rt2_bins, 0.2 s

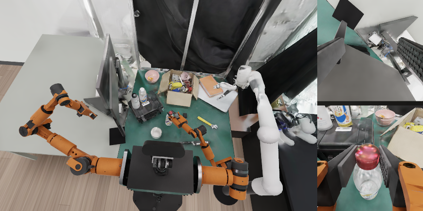R 510 -48 223, 72 48 -50, 55 -83 -1, 31. L 345 477 473, 31 1 -95, 59 78 20, 73. Camera -118 13 1469, 48 3 -88, 8 -100 1

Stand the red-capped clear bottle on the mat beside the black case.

0 128 128 123 127 128 128 171 128 128 128 128 128 128 0
